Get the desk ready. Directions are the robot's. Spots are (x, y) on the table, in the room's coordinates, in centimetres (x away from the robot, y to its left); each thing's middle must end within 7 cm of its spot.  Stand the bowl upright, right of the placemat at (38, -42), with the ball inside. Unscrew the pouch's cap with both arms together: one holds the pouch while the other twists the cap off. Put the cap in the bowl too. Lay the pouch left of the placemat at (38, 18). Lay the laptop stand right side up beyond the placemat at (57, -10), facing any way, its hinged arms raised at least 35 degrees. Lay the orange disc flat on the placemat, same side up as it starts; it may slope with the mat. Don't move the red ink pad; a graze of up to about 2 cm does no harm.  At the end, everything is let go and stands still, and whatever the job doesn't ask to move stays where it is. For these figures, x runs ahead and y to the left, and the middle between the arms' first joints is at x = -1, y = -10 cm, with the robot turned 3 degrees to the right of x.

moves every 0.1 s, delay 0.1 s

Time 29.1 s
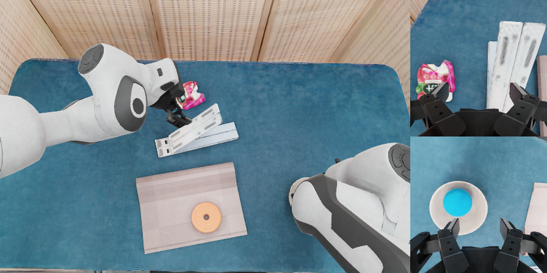C568 R565686282486599502403487479060e558549192 L488687347547588511528497404085e418572250

R470483503499513511500 L505507534495497516500
R471484504499512510500 L505509534495497517500
R477487503499509507500 L503510533495497516500
R485492502499506505500 L502509529496497513500
R492496501499504503500 L501507522497498510500
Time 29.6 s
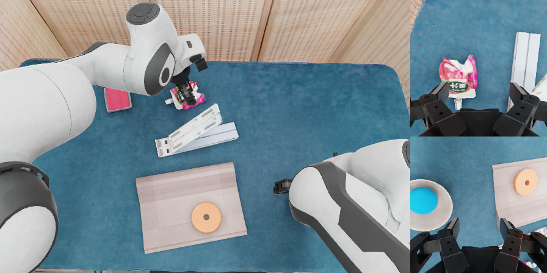C568 R551678284471595506404471499060e557549185 L490690363520598504534497406085e434580260

R496498501 L500507517498498508500
R498499500 L501506515498498507500
L502506514499499506500
L501505511499499506500
L500503509499499505500
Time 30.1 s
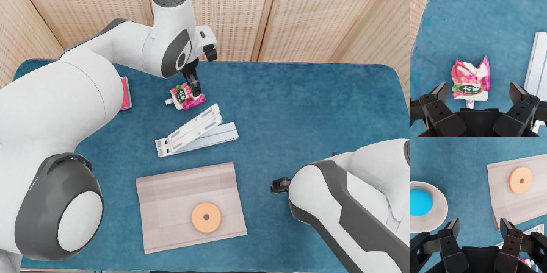C568 R549677284469595506405469502060e557549184 L491693370508600501536498407085e441590266

L500502508499499504500
L500503508500499504500
L500504508500499504500
L501504506499499504500
L500502504
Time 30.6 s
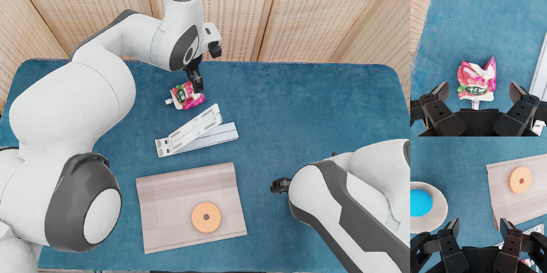C568 R549677284469595506405469502060e557549184 L491694373502600500538499407085e445596268

L499501503
hold
hold
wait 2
R490494502499505504500 L503514501501501500500
R479487503498509508500 L506526503501502500500
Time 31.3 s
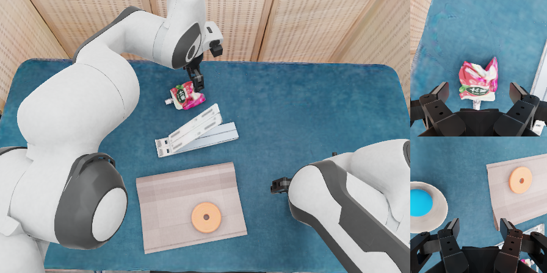C568 R549677284468595506405468504060e557549184 L491695374500600499538499407085e446599269

R470482504498510511500 L507532504
R471482504497511511500 L506528504500502500500
R471484503496512511500 L503520504
R471483504496511511500 L501519502
R470482504496510512500 L500520501
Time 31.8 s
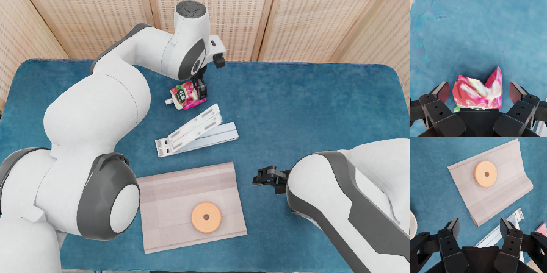C568 R535669286453588509416452525060e558549180 L494709375501600499535499406085e448607271

R471483504495511512500 L500520501
R471484504495510511500 L500513502
R470484504495510511500 L500508502
R468486505494509511500 L500502501500500501460
R469488505494509511500 L500501501500500501460
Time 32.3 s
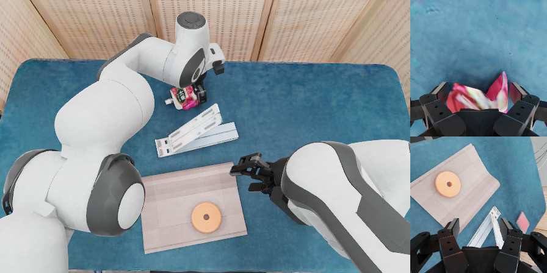C568 R519660287438577513434440545060e558549179 L494716375501600499535499406083e449612272

R472495506495507508500 L501500501500500500460
R476501505497504506500 L500502500501500500460
R487503504499502502500 L500503500501500500460
R496501503 L500502500500500500460
R501498502 L500487499500500500460
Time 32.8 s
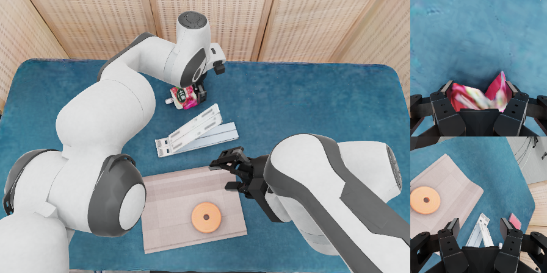C568 R508659289431571514445436554060e557549182 L494716375500600500535500406068e449611272

L500472499500499499490
L500462498
L499461495499497499490
L499467492499495499490
L500468492499495498490
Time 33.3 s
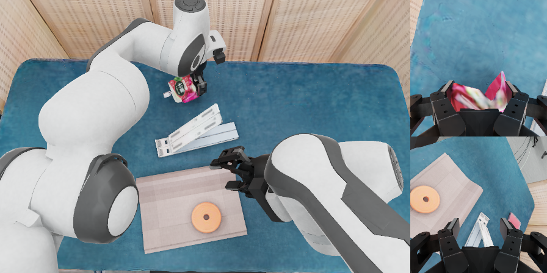C568 R508658289431571514446436554060e557549181 L494702375501600500539499408068e448602270

L499465489499492497490
L498465486499489496490
L497470480498486496490
L498473478498484495490
L498480477497483494490
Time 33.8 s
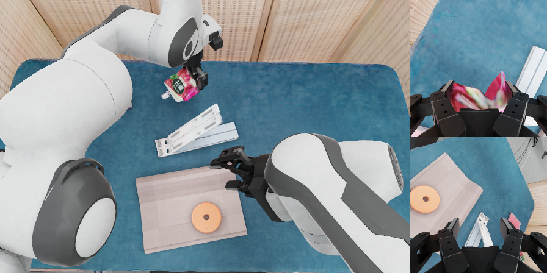C568 R508658289431571514446436554060e557549181 L493686369507600498557495418068e445588263

L497485477497482494490
L497490478497482495490
L498490478497482495490
L499491477496482495490
L497493477496483495490
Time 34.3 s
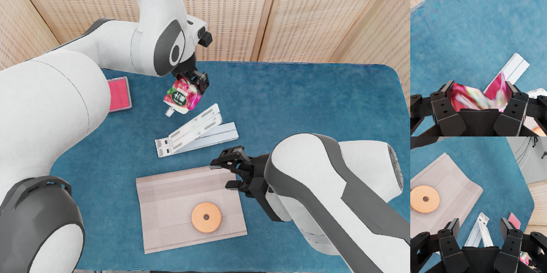C568 R508658289431571514446436554060e557549181 L491679358517598496580484443068e441576255

L497495477496483495490
L498495477495482495490
L498496477495482495490
L498497478495483495490
L498499477494483495490
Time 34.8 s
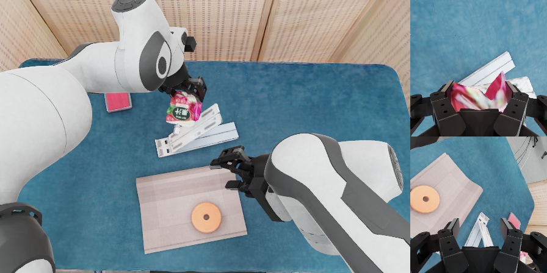C568 R508658289431571514445436554060e557549181 L490678347527596494593472475068e438568247

L498498477493483495490
L498498478493483495490
L498499478493483496490
L498501478493484496490
L498501478493484496490
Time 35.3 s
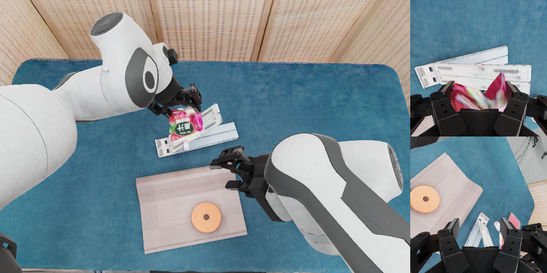C568 R508658289431571514445436554060e557549181 L488678336537592492593464510068e436563241

L497501478492483496490
L497501477492483496490
L498501478492484496490
L498502478491484496490
L498502478490484496490
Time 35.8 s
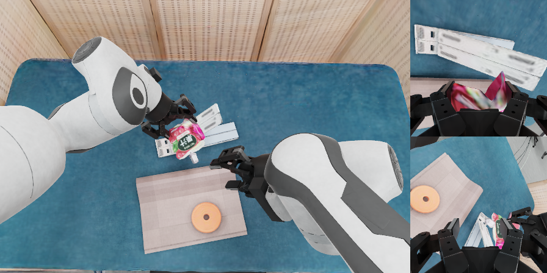C568 R508658289431571514445436554060e557549181 L486680325546588490581462544068e435559235

L498502478490485496490
L497502478490485496490
L497502478490485496490
L497502478489485496490
L498502477489485496490
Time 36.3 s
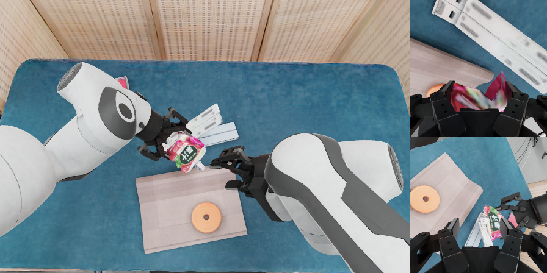C568 R508658289431571514445436554060e557549181 L484683314555582488561470573068e434557230

L498502478489486496490
L498502478488486496490
L497502479488487497490
L497501482490489497490
L499500486493492498490
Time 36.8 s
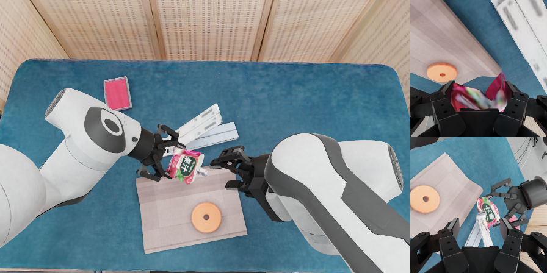C568 R508658289431571514445436554060e557549181 L483685303563576486538485591068e433555227

L500499489494493498490
L499499491495494498490
L499499491496495498490
L499499492496496499490
L500499492495496499490
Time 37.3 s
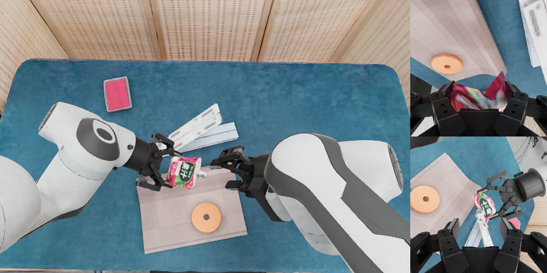C568 R508658289431571514445436554060e557549181 L482686298567573486526494596068e433554225

L500498495497497499490
L499499495498497499490
L500498494497497499490
L500499494
L500498498
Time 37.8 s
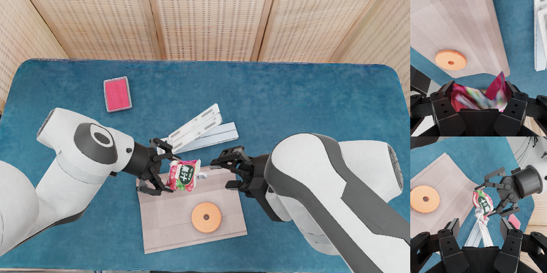C568 R508658289431571514445436554060e557549181 L482687295568571485521501598067e432554224

L500497500
L500497500
L500498499
hold
hold
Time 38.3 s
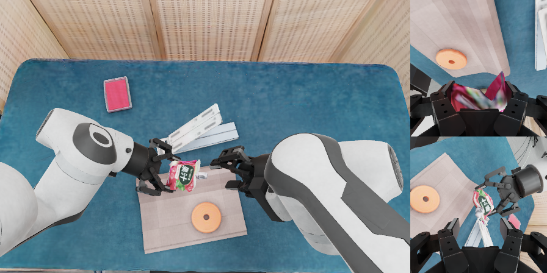C568 R508658289431571514445436554060e557549182 L482686295569571485521501598067e432554224

hold
hold
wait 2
R493506501500500500477
R487512502500500500477
R483516503501501500479
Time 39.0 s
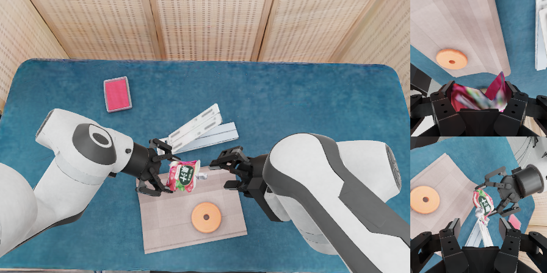C568 R507660289431571514445436554052e556549183 L482686295569571485521501598067e432554224

R484514504502501499488
R487511503
R488510503
R493508503
R495505503
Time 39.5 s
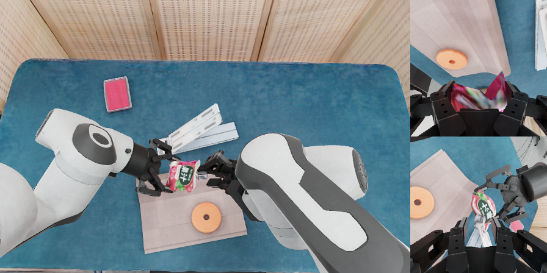C568 R500667290432572515445436554036e553549190 L482686295569571485521500598067e432554224

R495503502
R496503501500500501464
R498502501500500500464
R500500501500501500467
R500499500500501500476
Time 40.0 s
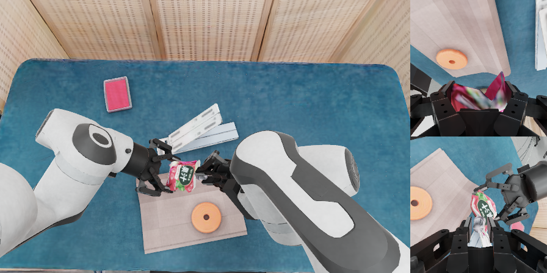C568 R498668291431571514445436554020e552549192 L482686295569571485521500598067e432554224

R500499499500500500484
R500499500501500500484
R500500500517483497484
R500500500531469494490
R500500500521478496490
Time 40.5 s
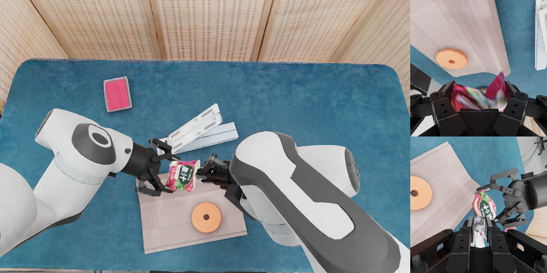C568 R498668291432572515435431532016e552549192 L482686295569571485520500598067e432554224

R500500500522477496490
R500500500531468494490
R500500500522478496490
R500500500523477496490
R500500500531468493490
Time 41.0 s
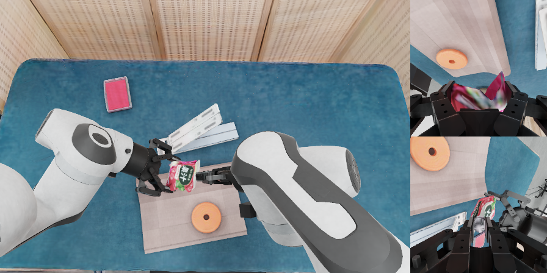C568 R498668291432572515428438468016e553549192 L482686295569571485521500598067e432554224

R500500500521478496490
R499500500522477496490
R499500500531468494490
R499501500521478496490
R499501500522477496490
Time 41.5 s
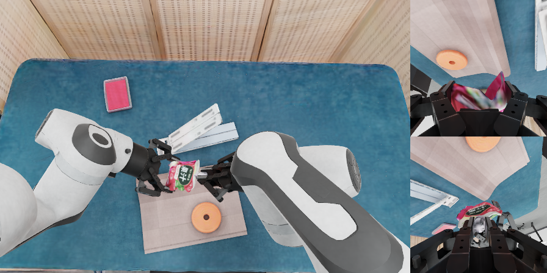C568 R498667291432572515455475414016e553549192 L481686295568571485521500598067e432554224

R498501500531468493490
R498501500521478496490 L502498501
R498501500522477496490 L501499501
R498501499531467494490
R498502499521478496490
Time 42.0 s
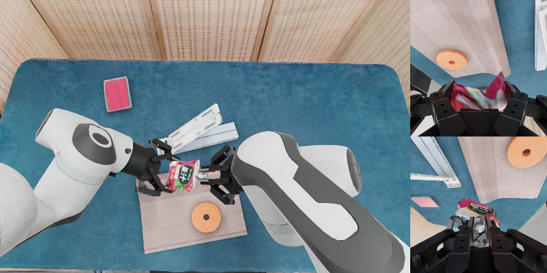C568 R498667291432572516502523403016e553549192 L481686295569571485521500598067e432554224

R499500499506494499490
R500499499
R503497498
R505495497
R505495497
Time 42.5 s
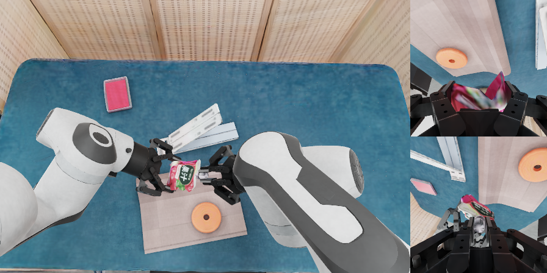C568 R499666291432571516514535407016e553549191 L482686295569571485521501598067e432554224

R504496498 L498501501
R501498498 L498501500
hold
hold
hold
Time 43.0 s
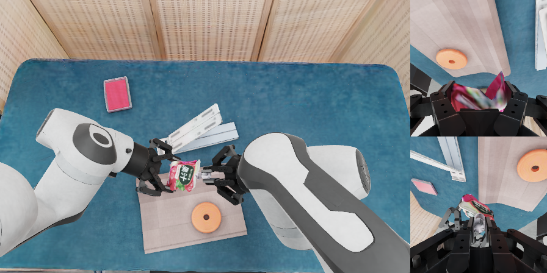C568 R500664290432571516514535407016e555549188 L482686295569571485521501598067e432554224

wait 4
R515498498497502498490
R530494496495504495490
R531493497496504495490
R528499498494505494490 L490504500505505503490
R529510499492507491490 L480507501510509505490
R535514501492508489490 L473509500512511507490
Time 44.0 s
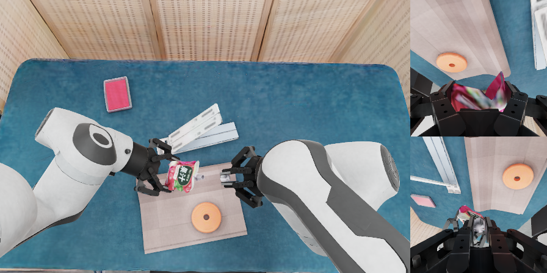C568 R513664288439578514509524403016e557549183 L479687295566574486525496597067e432554223

R534512501493508489490 L473509499512512507490
R533513500492509489490 L473510500511513508490
R533513501493509489490 L474509500511513507490
R533514501494509489490 L472509500510514507490
R533514501494510488490 L472510500510514508490
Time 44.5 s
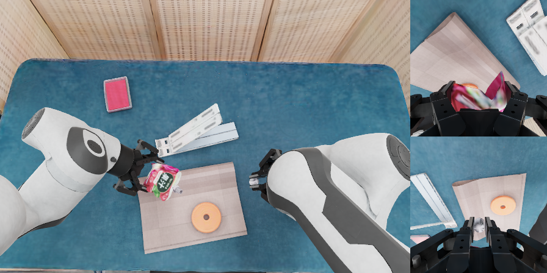C568 R531671288457590510497509400016e556549184 L466692296553584489549480585067e432553222

R533514500494510488490 L473510500509514508490
R533513501494509489490 L474509500509514508490
R534513501495510489490 L473509499509514508490
R533513502496510489490 L473509501508515509490
R532515502496509488490 L473510500507515509490
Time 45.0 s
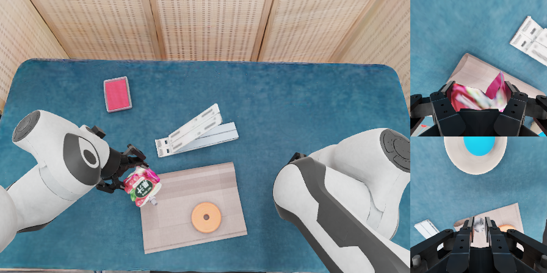C568 R548678287477597505479500402016e555549188 L452696297538592493572475564066e431553221

R531516501496509488490 L473510501507515508490
R531518502497510489490 L472511500507515508490
R530519502498509490490 L472511500506516509490
R522521502499506492490 L473511501505516509490
R514522503500504494490 L473512501504515509490
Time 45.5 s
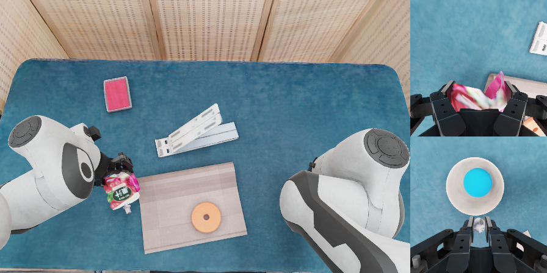C568 R564687286497600500463499407016e555549196 L438701298522598497591481537066e429553223

R505513504500502498490 L472515500504516509490
R502504503 L475515500504515509490
R501497503 L484510500502509506490
R499498502 L490511500501506504490
L493512501501505503490
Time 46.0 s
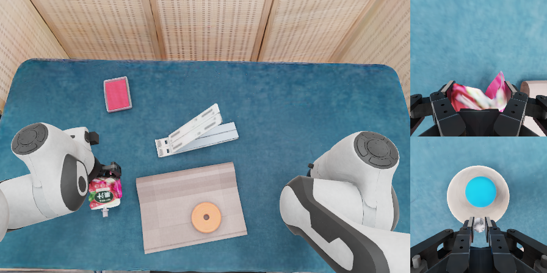C568 R566692286500600499460499408016e556550201 L427707298508600500599492514066e428555228

R499500502 L492515501501504502490
L493512500500504502490
L494508501500503502490
L495507501500503502490
L496508500
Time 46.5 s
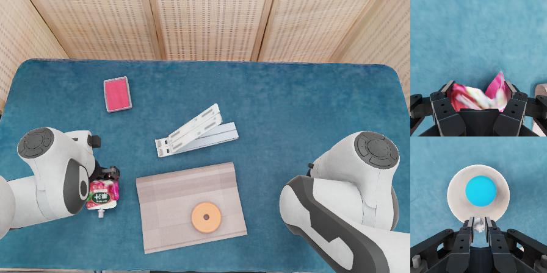C568 R566692286500600499460499408016e556550201 L424712299504600501600496507066e427558232

L497506500500502501490
L498505501
L499506500
L500506500
L500503500
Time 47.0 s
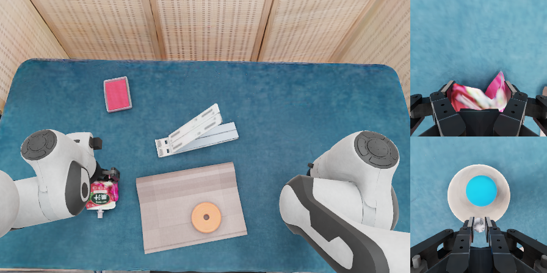C568 R566692286500600499460499408016e556550201 L423715299503600501600497506066e427559235

hold
hold
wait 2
R501508502500507500490 L499501500500500500519
R503515504500514500490 L499501500500500500519
R503521504500512499490 L500500500500500500519
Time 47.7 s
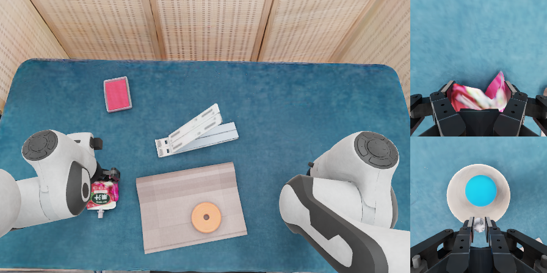C568 R567693287500600499453499412016e557551203 L423715299503600501600497505070e427559235

R502520503500508499490 L500500500500500500512
R501518501501504499490 L500495500
R500519500 L500490500
R500514500 L500476499
R500508500 L500466499
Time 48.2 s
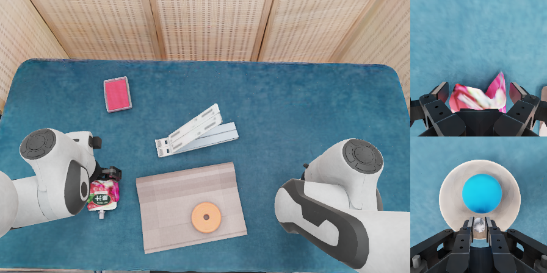C568 R567704288500600500445500417016e558554213 L423712299503600501600497505085e427558232

R500502501 L500464498
R500501500499500500514 L500466498
R500501499499500500509 L500468498499500501500
R500499500500500500509 L500469499
R500494500 L500479499500500502500
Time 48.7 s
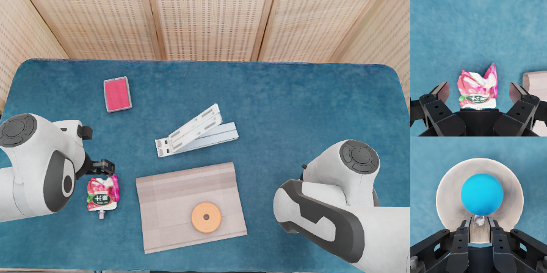C568 R567706288500600500445500417024e558555214 L423695299503600501600497505085e428551217

R500489499 L499490499
R501475498 L500499499
R502467497
R503465496
R505474494499500500540
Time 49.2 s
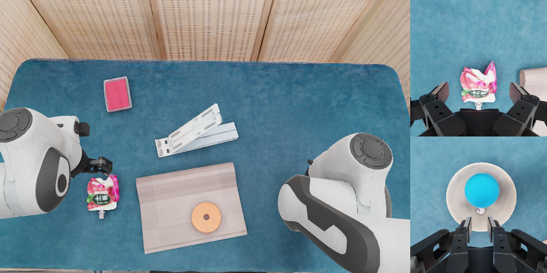C568 R568695288500600500445500417025e557552206 L423691299502600501600498505085e429550211

R506483494499500500540
R507487495500500500540
R506488496500500500540
R504490496500500500540
R503492496500500500533
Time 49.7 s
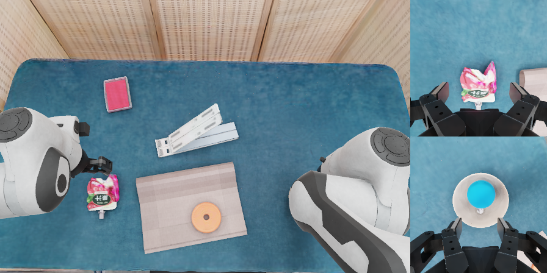C568 R570686287500600500445500417056e556550197 L423690299502600501600498505085e429550211

R503492497500500500525
R503493496499500500516
R503493497499500500509
R503493498
R503495498
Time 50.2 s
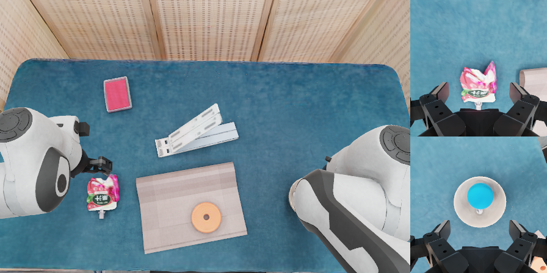C568 R572683286500600500445500417085e556549193 L423690299501600501600499505085e429550211

R502497498
R501500498
hold
hold
hold
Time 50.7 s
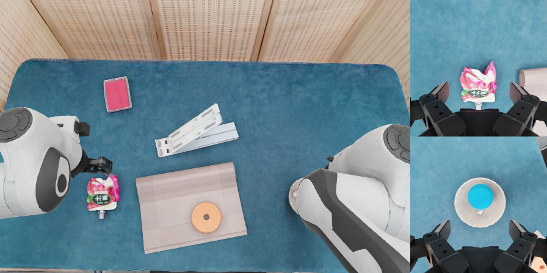C568 R572682285500600500445500417085e556549192 L423690299501600501600499505085e429550211

hold
hold
hold
hold
hold
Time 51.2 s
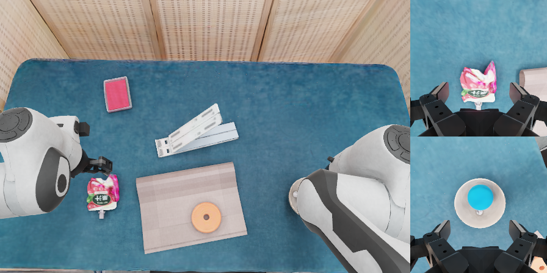C568 R572682285500600499445500417085e556549192 L423690299501600501600499505085e429550211

hold
hold
hold
hold
hold
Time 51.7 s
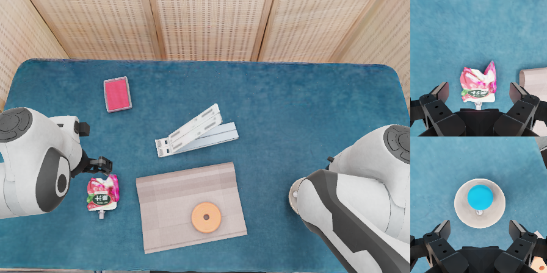C568 R572682285500600499445500417085e556549192 L423690299501600501600499505085e429550211

done
